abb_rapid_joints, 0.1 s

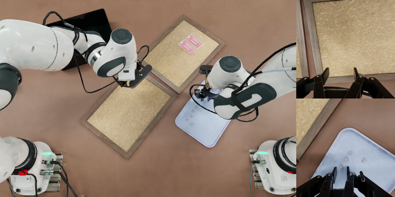R joints 44 9 0 -158 -1 168 50, 269 -251 28, 1 1 -100, -6 -100 -1, 29. L joints -48 20 -2 -128 3 148 81, 353 111 69, -1 1 -100, -73 68 1, 65. Camera -91 12 1038, 34 1 -94, 0 -100 -1
T_ROB_R: MoveAbsJ [44.2,8.8,0.5,-158.2,-1.1,168.3,49.5], vmax, fine, tool0;
T_ROB_R: g_MoveTo 29.1;
T_ROB_L: MoveAbsJ [-48.4,20.4,-1.6,-127.6,2.9,147.7,80.5], vmax, fine, tool0;
T_ROB_L: g_MoveTo 65.0;

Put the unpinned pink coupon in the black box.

T_ROB_R: MoveAbsJ [44.2,8.9,0.5,-158.0,-1.0,167.8,49.4], vmax, fine, tool0;
T_ROB_R: g_MoveTo 28.7;
T_ROB_L: MoveAbsJ [-48.4,21.2,-1.7,-126.9,2.7,147.9,80.6], vmax, fine, tool0;
T_ROB_L: g_MoveTo 65.2;
